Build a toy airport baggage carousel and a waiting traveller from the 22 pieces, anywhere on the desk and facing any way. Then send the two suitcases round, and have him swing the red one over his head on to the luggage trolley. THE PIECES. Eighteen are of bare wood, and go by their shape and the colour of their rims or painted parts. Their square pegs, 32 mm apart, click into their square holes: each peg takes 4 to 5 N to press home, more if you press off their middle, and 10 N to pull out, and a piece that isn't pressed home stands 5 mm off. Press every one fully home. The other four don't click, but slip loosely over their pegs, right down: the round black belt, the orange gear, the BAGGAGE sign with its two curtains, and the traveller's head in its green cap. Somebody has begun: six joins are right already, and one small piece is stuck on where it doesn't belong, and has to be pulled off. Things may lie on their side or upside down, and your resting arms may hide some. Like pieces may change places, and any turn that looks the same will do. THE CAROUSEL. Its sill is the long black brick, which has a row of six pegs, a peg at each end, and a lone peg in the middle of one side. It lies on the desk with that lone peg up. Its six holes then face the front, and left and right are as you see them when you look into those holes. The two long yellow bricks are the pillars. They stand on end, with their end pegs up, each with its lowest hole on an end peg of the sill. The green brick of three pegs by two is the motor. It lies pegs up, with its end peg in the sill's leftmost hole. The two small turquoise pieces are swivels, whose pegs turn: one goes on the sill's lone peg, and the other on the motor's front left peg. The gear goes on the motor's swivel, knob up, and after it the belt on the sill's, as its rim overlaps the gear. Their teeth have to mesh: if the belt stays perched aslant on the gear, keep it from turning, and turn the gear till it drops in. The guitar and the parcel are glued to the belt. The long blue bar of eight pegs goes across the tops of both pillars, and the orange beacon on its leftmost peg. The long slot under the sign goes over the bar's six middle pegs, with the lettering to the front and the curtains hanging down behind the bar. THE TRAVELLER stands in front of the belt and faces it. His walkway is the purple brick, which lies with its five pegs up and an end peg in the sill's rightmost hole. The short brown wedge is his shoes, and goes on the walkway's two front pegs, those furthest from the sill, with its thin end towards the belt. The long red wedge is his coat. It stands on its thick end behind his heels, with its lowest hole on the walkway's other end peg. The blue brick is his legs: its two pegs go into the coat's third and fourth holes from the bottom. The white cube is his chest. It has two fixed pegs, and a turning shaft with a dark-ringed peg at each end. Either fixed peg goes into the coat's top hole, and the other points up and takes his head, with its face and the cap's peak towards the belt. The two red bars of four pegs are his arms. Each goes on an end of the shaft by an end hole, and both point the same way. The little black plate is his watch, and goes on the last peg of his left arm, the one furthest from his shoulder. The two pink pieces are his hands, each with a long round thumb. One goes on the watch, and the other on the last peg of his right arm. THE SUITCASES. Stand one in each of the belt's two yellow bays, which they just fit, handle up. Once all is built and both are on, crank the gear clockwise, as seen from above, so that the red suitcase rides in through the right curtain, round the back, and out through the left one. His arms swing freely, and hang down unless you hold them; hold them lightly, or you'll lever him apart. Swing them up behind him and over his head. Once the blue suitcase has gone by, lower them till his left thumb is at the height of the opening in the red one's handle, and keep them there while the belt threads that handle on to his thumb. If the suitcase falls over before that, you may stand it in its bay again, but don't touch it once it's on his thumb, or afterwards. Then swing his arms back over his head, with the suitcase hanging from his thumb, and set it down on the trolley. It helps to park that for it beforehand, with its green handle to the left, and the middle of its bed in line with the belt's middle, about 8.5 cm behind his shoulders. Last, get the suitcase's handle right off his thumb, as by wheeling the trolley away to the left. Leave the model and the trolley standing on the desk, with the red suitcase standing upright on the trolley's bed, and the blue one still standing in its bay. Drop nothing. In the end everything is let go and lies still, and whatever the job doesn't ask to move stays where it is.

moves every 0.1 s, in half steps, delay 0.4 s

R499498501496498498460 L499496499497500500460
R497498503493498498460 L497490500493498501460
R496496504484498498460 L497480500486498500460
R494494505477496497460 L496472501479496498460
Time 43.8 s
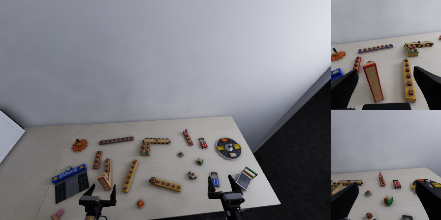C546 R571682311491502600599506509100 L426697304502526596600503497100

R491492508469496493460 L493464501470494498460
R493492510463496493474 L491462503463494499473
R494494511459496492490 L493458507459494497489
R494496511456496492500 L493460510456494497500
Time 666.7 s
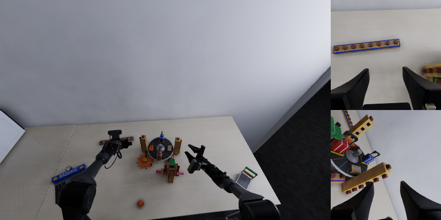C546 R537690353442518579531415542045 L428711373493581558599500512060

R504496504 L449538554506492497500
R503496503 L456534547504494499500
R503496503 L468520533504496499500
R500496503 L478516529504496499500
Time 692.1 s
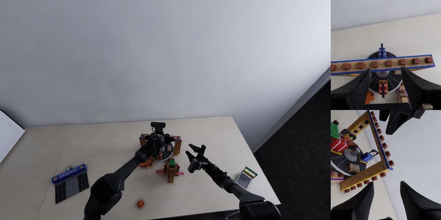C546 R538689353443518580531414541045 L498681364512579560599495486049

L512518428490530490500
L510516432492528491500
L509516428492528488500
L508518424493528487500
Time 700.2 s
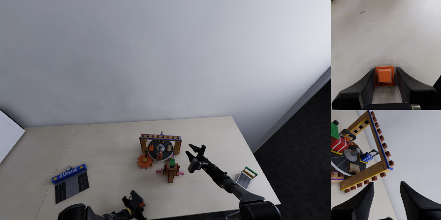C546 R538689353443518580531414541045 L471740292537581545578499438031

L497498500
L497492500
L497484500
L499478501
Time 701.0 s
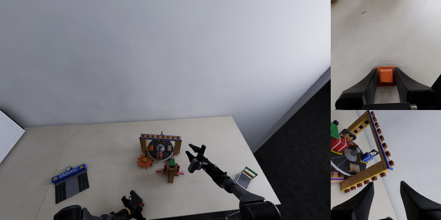C546 R538689353443518580531414541045 L470738292536582545578500437031

L604430509484506468490
L613422512483508467490
L608416516484510468490
L604410520487512468490
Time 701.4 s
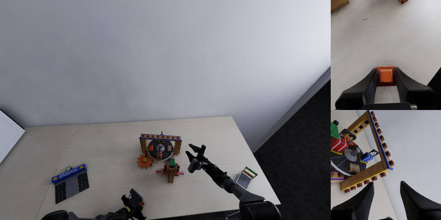C546 R538689353443518580531414541045 L474732293539581544578496438031

L595402525488514470490
L590396528491514470490
L573396536491514476490
L560396543491512484490
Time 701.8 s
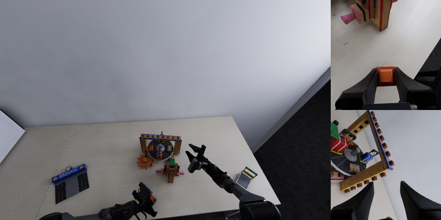C546 R538689353443518580531414541045 L492720296555576535573476436031

L528414553492506497490
L501432559493498510490
L474444574495490518490
L461444587497482523490
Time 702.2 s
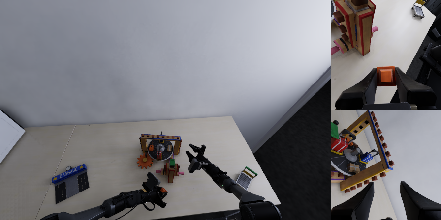C546 R538689353443518580531414541045 L506703302568568528564463433031

L455450589499480523490
L455454581501480521490
L455460575501480518490
L454464574501480516490
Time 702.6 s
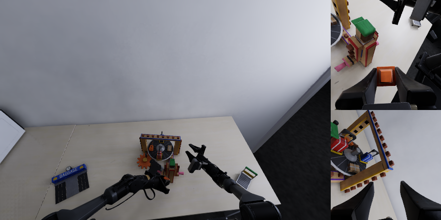C546 R538689353443518580531414541045 L505692314563572528569465436031

L451464574502478514490
L450466575502476514490
L448468573502474514490
L445470576504474516490
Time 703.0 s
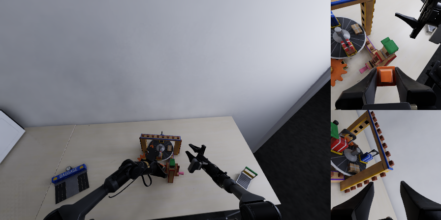C546 R538689353443518580531414541045 L498685326552578535579473444031

L445472576504474516490
L447476580502474514490
L448482582502472514490
L449486583504472513490
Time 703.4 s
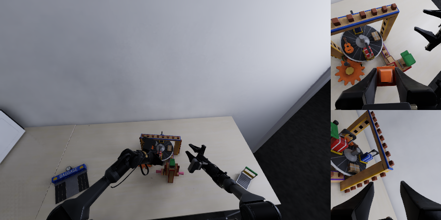C546 R538689353443518580531414541045 L491680338541581543587480455031

L449490583504472513490
L449492583504472510490
L448494582504472510490
L448496576504472510490
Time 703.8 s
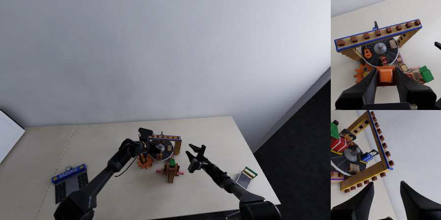C546 R538689353443518580531414541045 L484677351528583549594487468031

L451498568504476510490
L454498557505478509490
L463498543504484507490
L471502533504486504490
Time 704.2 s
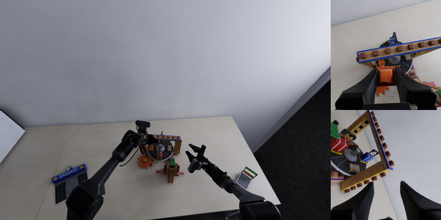C546 R538689353443518580531414541045 L477677365516583554598493481031

L475506526503488503490
L478506523503490503490
L480504522504492502490
L484500521504494502490
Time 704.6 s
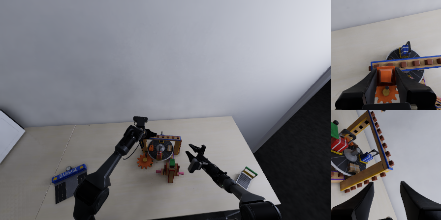C546 R538689353443518580531414541045 L472679372508583556599497490031

L488500517506496500490
L491506511
L493508510
L491508505
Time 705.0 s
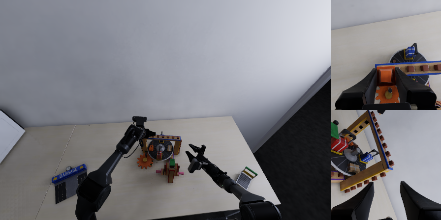C546 R538689353443518580532414541045 L470681374505583556600498494031

L491500505
L491494505
L491492505
L491492505
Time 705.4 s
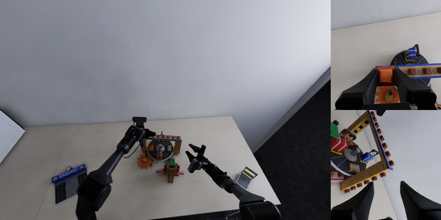C546 R538689353443518580532414541045 L470684375505583556600498494031

L491492505
L491492505
L491492505
L493492504
L493492504
L493492504
L494494503
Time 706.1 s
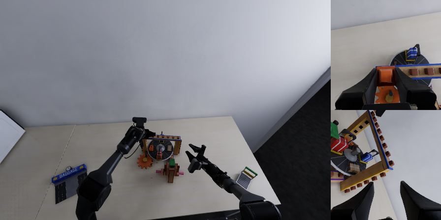C546 R538689353443518580532414541045 L470684375505582557600498494031

L497494503
L497494503
L496494501
L496494501
L496494501
L497494503
L496494501
L497494500
L499494501
L499494501
L499494501
L499494501
L499494501
L499494501
L496500501503500500490
L493506504504500502490
L493508504
L496506501
hold
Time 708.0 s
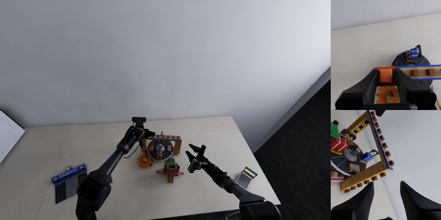C546 R538689353443518580532414541045 L469684376504582557600499495031

hold
hold
L501506499
L504512499503502500490
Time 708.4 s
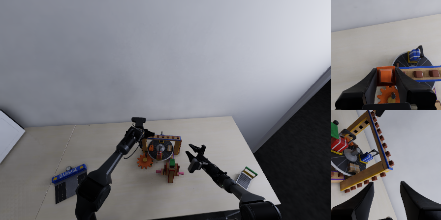C546 R538689353443518580532414541045 L468685376504581558600499495031

L504512499
L504508499
L503504497
L503504497
L503506497
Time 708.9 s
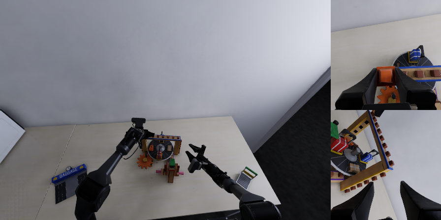C546 R538689353443518580532414541045 L468685376504580560600499494031

L503504497
L503504497
L503506497
L500504497
L500506497
L503504497
L503504497
L503504497
L503504497
L502504496
L500504497
L500504497
L501504499
L503504497
L503504497
L503504497
L503506497
L503504497
L500504497
L500504497
L501504499
L500508497
L500512497
L500514497
L500518497
L500516497
L501512499
